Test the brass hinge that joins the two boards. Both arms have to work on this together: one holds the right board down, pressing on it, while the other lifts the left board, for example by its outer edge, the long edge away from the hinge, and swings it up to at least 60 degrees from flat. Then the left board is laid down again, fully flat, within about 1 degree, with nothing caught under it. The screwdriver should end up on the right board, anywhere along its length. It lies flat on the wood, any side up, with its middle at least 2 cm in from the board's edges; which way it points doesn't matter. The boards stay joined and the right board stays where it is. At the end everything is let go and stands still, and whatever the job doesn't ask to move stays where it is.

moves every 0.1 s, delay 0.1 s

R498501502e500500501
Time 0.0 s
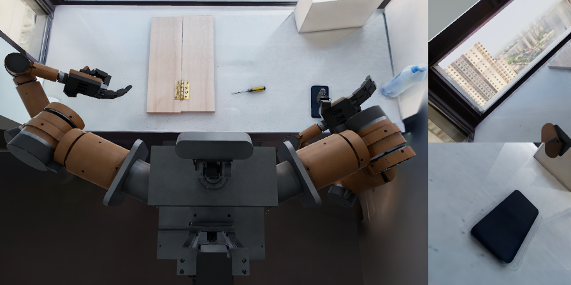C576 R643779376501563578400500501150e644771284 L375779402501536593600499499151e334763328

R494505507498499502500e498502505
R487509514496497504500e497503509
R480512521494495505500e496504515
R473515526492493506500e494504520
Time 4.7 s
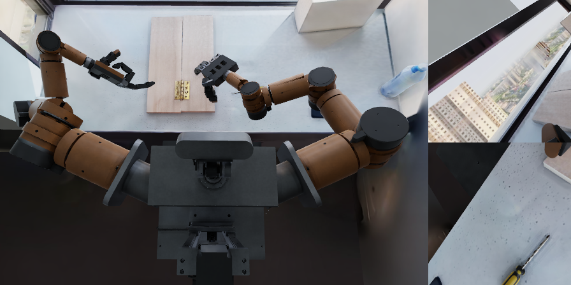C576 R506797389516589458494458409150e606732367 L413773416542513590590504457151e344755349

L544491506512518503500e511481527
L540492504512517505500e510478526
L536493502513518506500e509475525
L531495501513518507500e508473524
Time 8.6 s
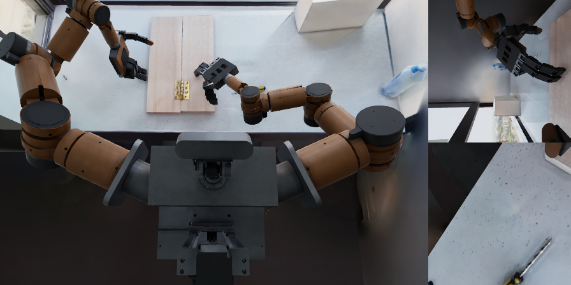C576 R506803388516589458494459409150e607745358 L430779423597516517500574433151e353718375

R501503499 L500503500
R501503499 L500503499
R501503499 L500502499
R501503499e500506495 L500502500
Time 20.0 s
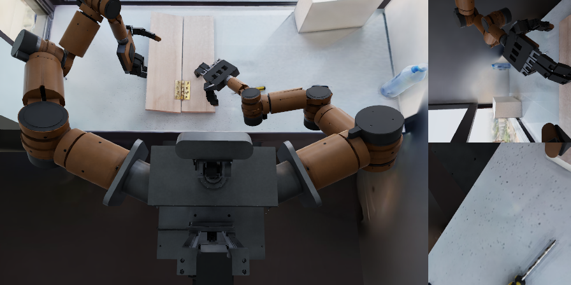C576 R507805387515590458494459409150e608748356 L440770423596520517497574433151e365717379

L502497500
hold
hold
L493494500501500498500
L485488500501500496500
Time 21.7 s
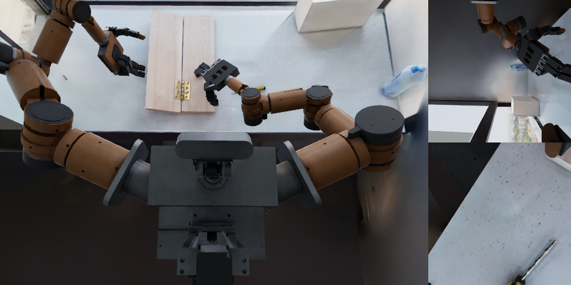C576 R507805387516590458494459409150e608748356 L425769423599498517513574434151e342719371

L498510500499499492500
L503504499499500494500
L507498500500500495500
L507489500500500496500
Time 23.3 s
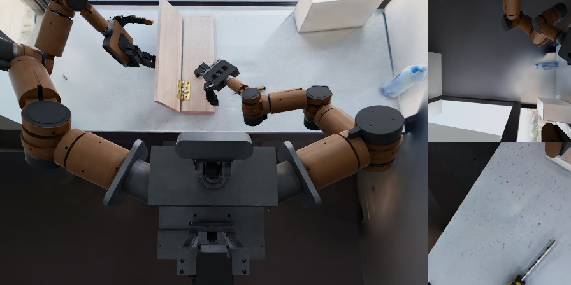C576 R507805387515590458494459409150e608748356 L442744423597482518526570434151e349715375

L508491500
L499491500500500501500
L493489500500500502500
L497485500500500503500
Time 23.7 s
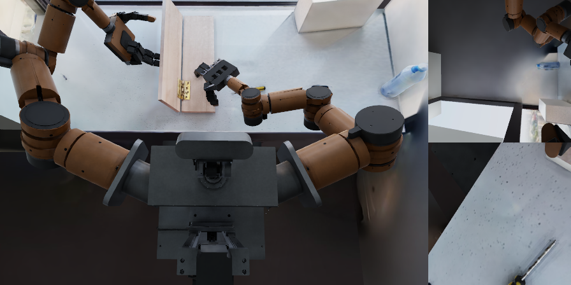C576 R507805387515590458494459409150e608748356 L444739422597482518525570433151e353713377

L502482500500500504500
L508483500500500504500
L513486500500500504500
L509492500
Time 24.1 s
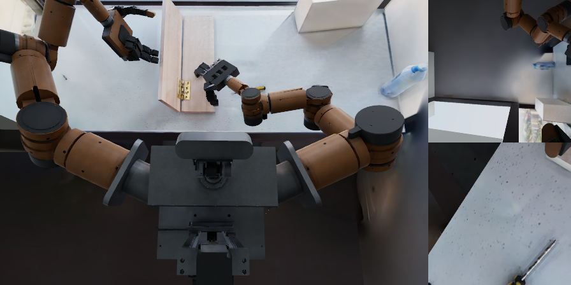C576 R507805387515590458494459409150e608748356 L445733423598489518521572433151e357707379

L503497500
hold
hold
L506499500500501501500
L512498499500501503500
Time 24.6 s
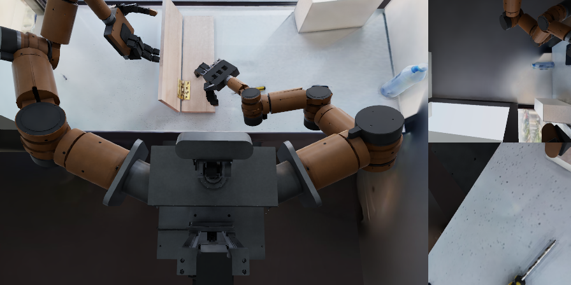C576 R507805387515590458494459409150e608748356 L447731423598490518519572433151e360706380

L508498499
L508499500
L512500500
L514500500500500501500
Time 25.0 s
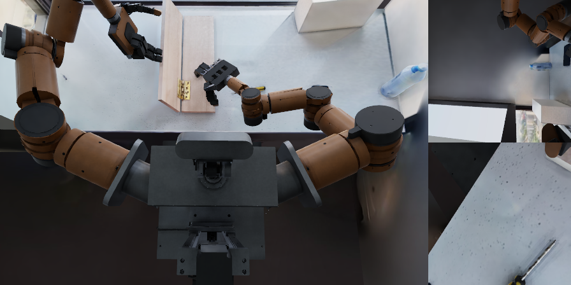C576 R507805387515590458494459409150e608748356 L451731422598492517517572433151e365704381

L512500500
L512503499500500502500e516503502
L512506500500500503500e518504502
L513506500500501502500
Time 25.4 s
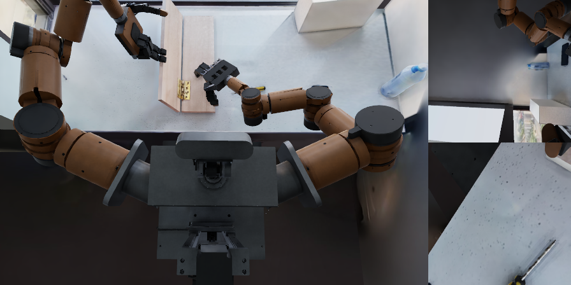C576 R507805387515590458494459409150e608748356 L457732422598495517515573433151e371704382

L509504500
L505507499500500503500
L504511500500500505500
L498509500
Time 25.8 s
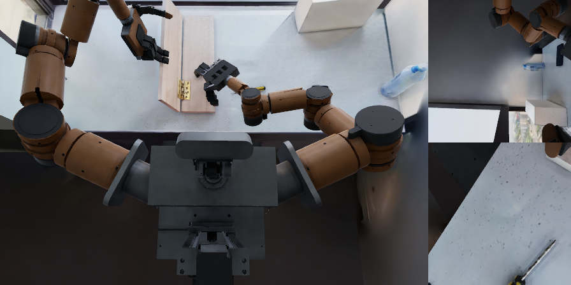C576 R507805387515590458494459409150e608748356 L460736422599499517512574433151e375704382

L491507499
L487507500500499501500
L487507501e494508499
L490505500500500501500e497507499
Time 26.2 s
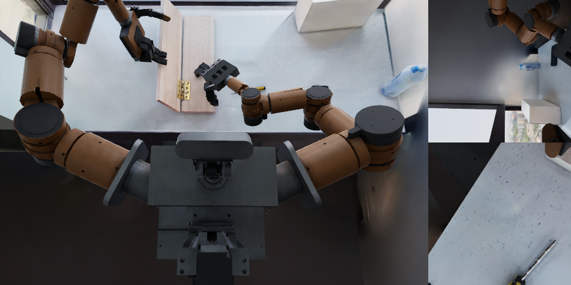C576 R507805387515590458494459409150e608748356 L456739422599501517511574433151e374706382

L491506500500500502500
L489508500
L489508500500500502500
L489508500
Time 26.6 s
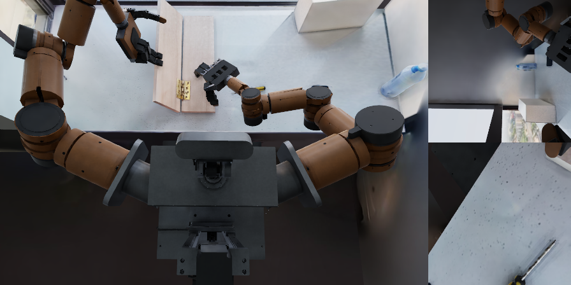C576 R507805387515590458494459409150e608748356 L452742422598504517509574433151e371708382

L490507500500500502500
L491508500
L491509500
L490511501
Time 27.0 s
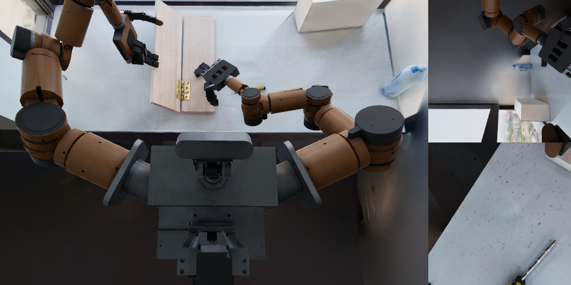C576 R507805387515590458494459409150e608748356 L448745422598506517507574433151e368709381

L490511501499500501500
L491510500
L495506500
L495507500
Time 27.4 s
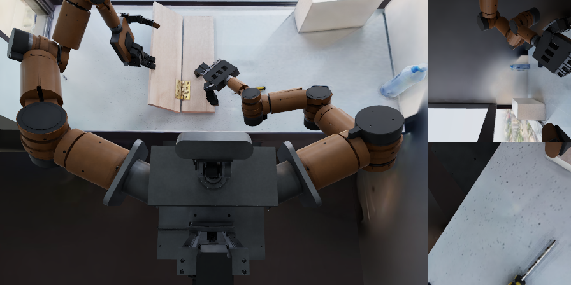C576 R507805387515590458494459409150e608748356 L444749422598507517506574433151e364712380

L492510500
L491511500
L492511500
L492511500500500499500
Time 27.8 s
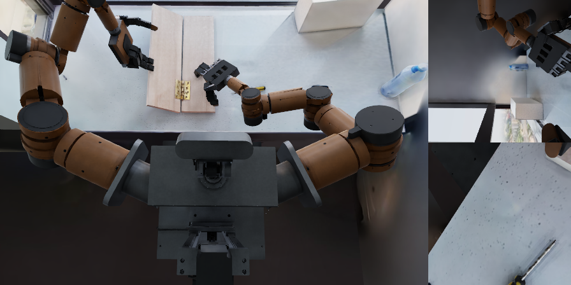C576 R507805387515590458494459409150e608748356 L441753422598507517506574433151e361714379

L494508500e488501496
L494509500500499499500
L494511500
L494513500500500498500
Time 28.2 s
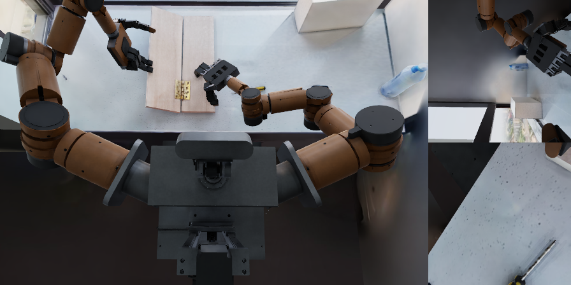C576 R507805387515590458494459409150e608748356 L438757422598505517508574433151e356715378

L494513500
L493513500500500499500
L495509500
L496509500500500498500
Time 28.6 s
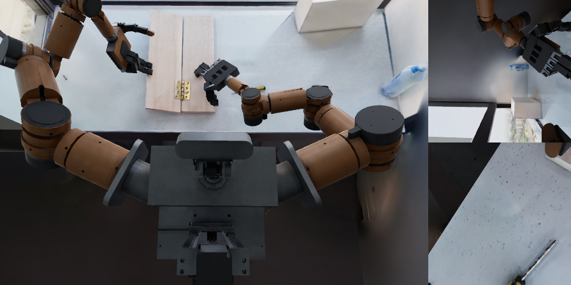C576 R507805387515590458494459409150e608748356 L436763422599503517509574433151e353718376

L496511500
L494514500500500498500
L494513500500500497500
L494513499499499497500
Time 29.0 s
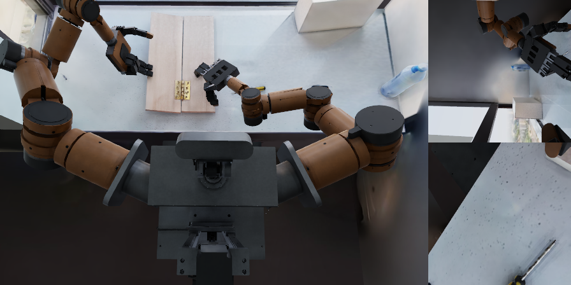C576 R507805387515590458494459409150e608748356 L434768423599499517512574433151e349721374

L497508500
L496508500500500498500
L494511500500500496500
L492513500500500496500
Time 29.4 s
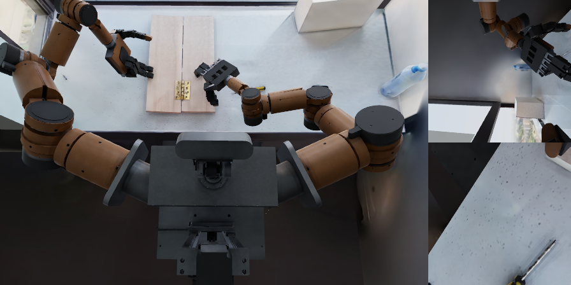C576 R507805387515590458494459409150e608748356 L432772422598494517516573433151e346723371

L495508500
L496506500
L495506500500500498500
L495506500
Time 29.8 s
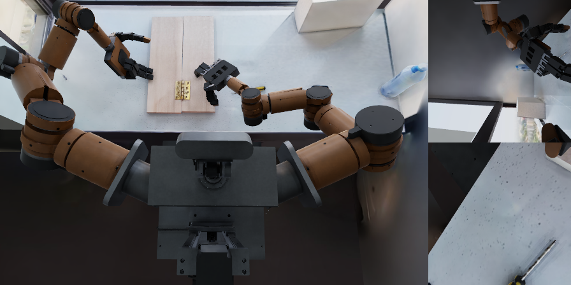C576 R507805387515590458494459409150e608748356 L430775422598491517518572433151e343725369

L496505500
L497503500
L497503500
L498497500
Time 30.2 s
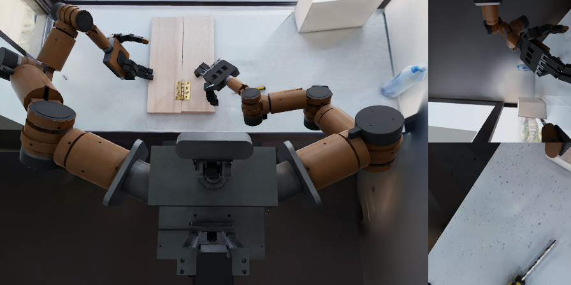C576 R507805387515590458494459409150e608748356 L429777422598490517519572433150e341725368

L499491500
L494479499
L488468498
L478462497
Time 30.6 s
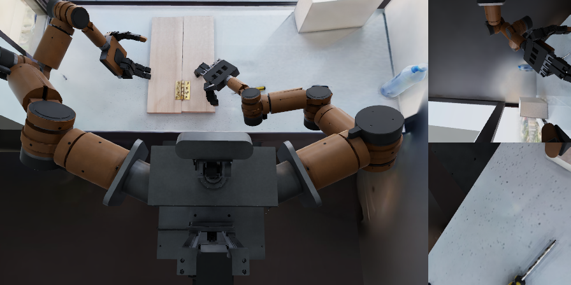C576 R507805387515590458494459409150e608748356 L427770422598490517519572433151e339722368

L471458495
L471465496
L474472496
L486485498e489484495
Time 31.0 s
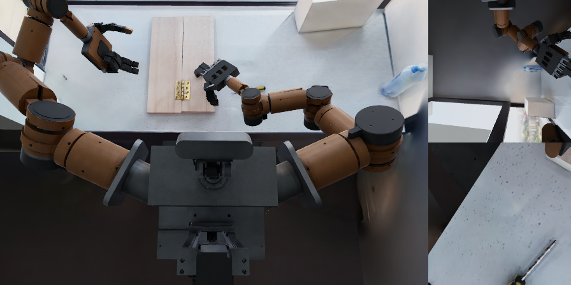C576 R507805387515590458494459409150e608748356 L415754420598490517519572433151e331713366

L497497500e497493498
L500500500
hold
hold
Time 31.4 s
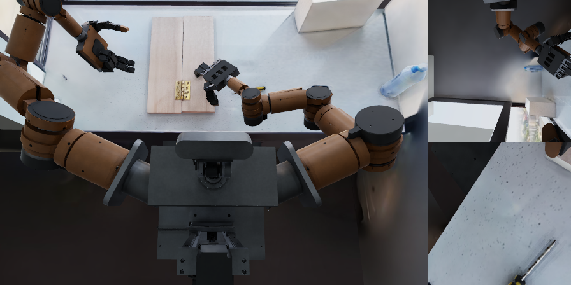C576 R507805387515590458494459409150e607748356 L413752419598490517519572433151e329709365

R497494503
R495487505
R496477503
R498470501
R499472500
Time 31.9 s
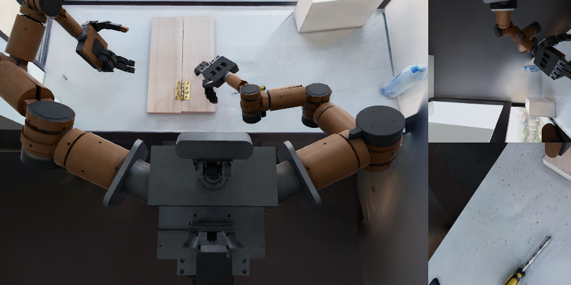C576 R506798388516589458494458409150e606745358 L413752419598490517519572433151e329709365

R499475500
R499487500e498500499
R499497500e500504496
hold
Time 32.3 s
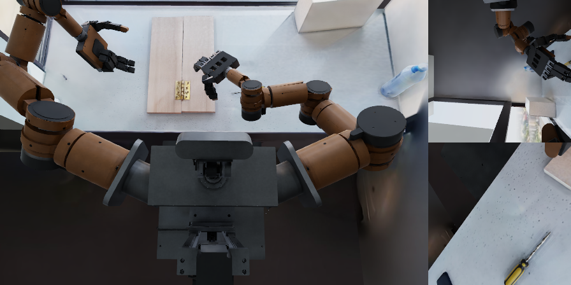C576 R506790388516589458494459409150e605743359 L413752419598490517519572433151e329709365

hold
hold
R502500503501500501500e503501500
R506500509503501501500e508503501
R511502517505503502500e512504501
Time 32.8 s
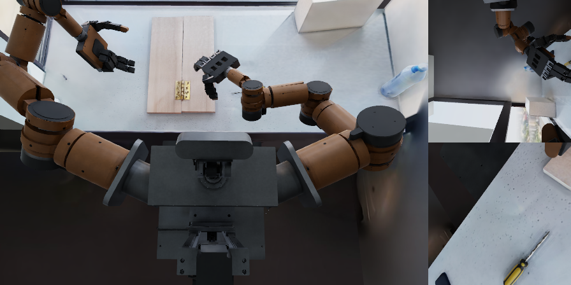C576 R507790389515590459494460409150e606744359 L413752419598490517519572433151e329709365

R516502523507503503500e519506502
R522502528509503502500e525507502
R526502529511503503500e529508501
R530502528513502503500e535508500
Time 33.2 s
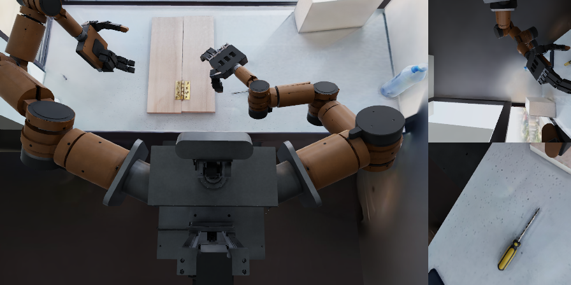C576 R514790400509595471491471405150e615746360 L413752419598490517519572433151e329709365

R533502526513501502500e538507498
R535502521513500502500e540506497
R536503514514498501500e543504495
R536504506513496500500e543502493
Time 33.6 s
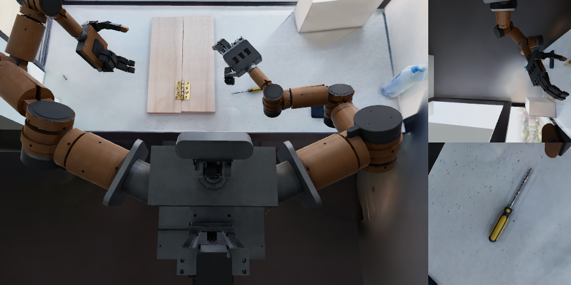C576 R528790410504600491492492401150e632749358 L413752419598490517519572433151e329709365

R536505499512495499500e543500491
R534506493511493498500e542497490
R531508487509492498500e540495489
R530509482508492497500e537493488
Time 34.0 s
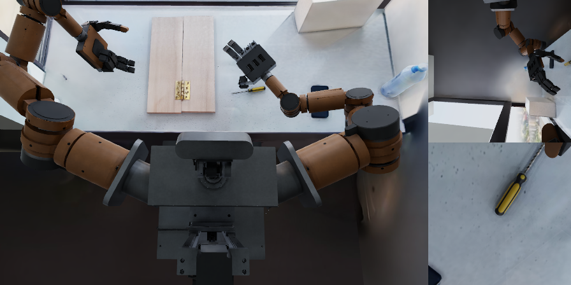C576 R544792407505599512503512401150e652748354 L413752419598490517519572433151e329709365

R527510479507491496500e533492489
R524510478505491496500e529491489
R521510479504493496500e524492491
R517508481503494497500e518493492
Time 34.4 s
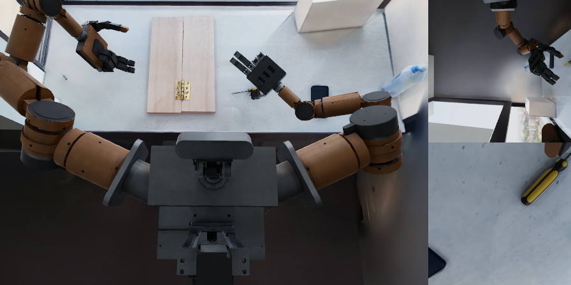C576 R554796398508597522517520404150e665745349 L413752419598490517519572433151e329709365

R512506485501495498500e514494494
R507504492e507496497
R503502497e502499499
hold
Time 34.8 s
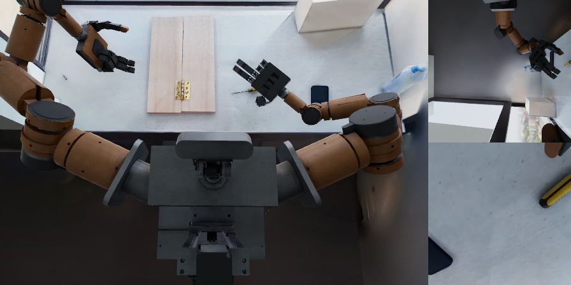C576 R557797393509597523522520405150e670743347 L413752419598490517519572433151e329709365

hold
hold
hold
R500504505501499500460
R500508509501499500460
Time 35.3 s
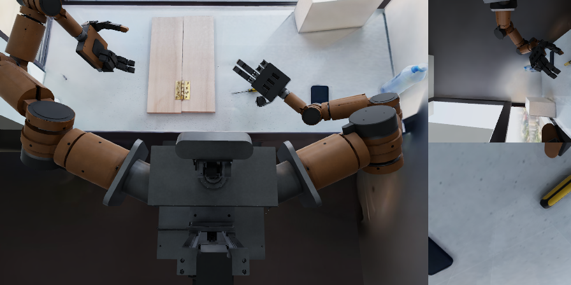C576 R557798394508597523522521405130e670743347 L413752419598490517519572433151e329709365

R501508509500500499460
R500508509500500499460
R500509510501499500480
R500508509501499500481
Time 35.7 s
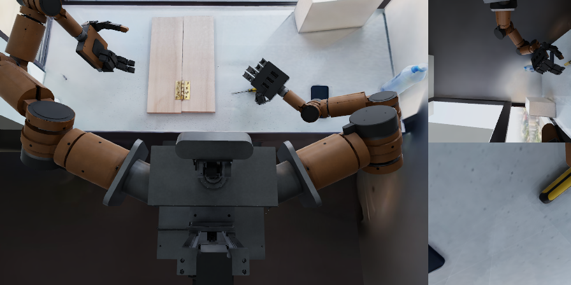C576 R557802398508597523523521405051e668743349 L413752419598490517519572433151e329709365

R501510505
R500513501
R500514500
R500510499
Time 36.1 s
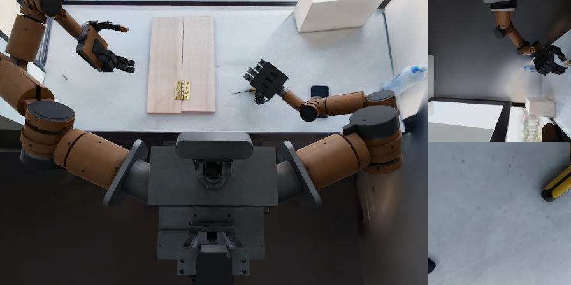C576 R557806400509597524523522405051e667743349 L413752419598490517519572433151e329709365

R500509499
R500510500
R500507501500500500482
R499505501500500500482
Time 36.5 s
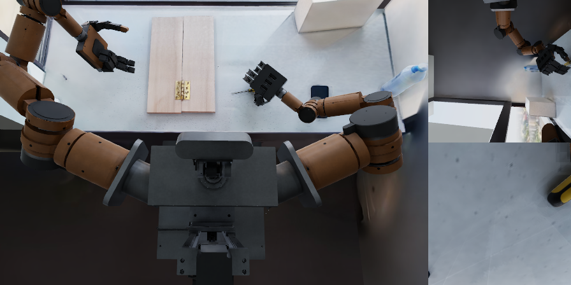C576 R557810399509597524523521405042e665744349 L413752419598490517519572433151e329709365

R499503502500500500488
R500502502500500500488
R500502501500500500479
R499501501500500500481
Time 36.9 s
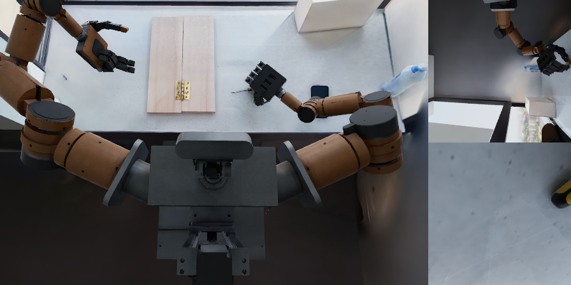C576 R557812400509597524523521405011e665745349 L413752419598490517519572433151e329709365

hold
hold
R500494500
R500488500
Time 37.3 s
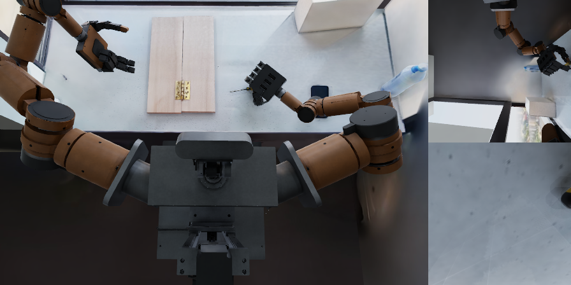C576 R557811400509597524523521405000e665744350 L413752419598490517519572433151e329709365

R498479500
R495472500
R491474500
R489477500
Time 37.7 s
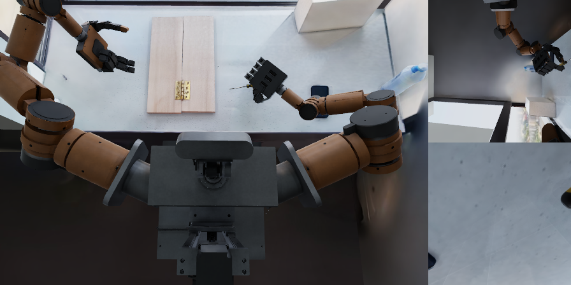C576 R555801400509597524523521405000e667743350 L413752419598490517519572433151e329709365

R493487500
R498497500
hold
hold
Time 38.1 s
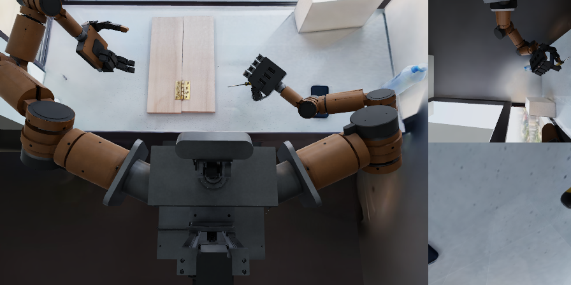C576 R553798400509597524523521405000e666742351 L413752419598490517519572433151e329709365

R496499499e499500501
R487496498501497502500e495502502
R475493496501493505500e490503504
R466492495502492505500e484505506
R459491493503490505500e479507508
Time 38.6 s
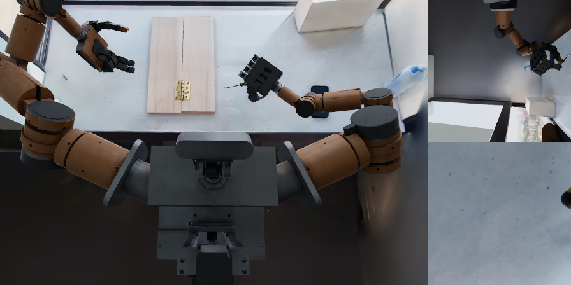C576 R543795399501597526530524408000e661744353 L413752419598490517519572433151e329709365

R453492490503488506500e475506509
R451494489503487504500e472506510
R452498487502486502500e470505509
R454501487501487501500e468503509
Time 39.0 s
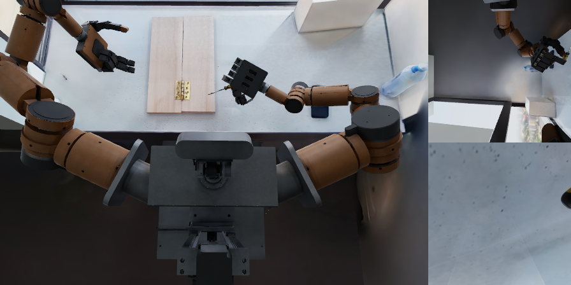C576 R525793394490596527544529415000e651746356 L413752419598490517519572433151e329709365

R457505489501488499500e466502509
R461509492501489497500e466501507
R466511495501492496500e467500506
R471511498501494495500e469498505
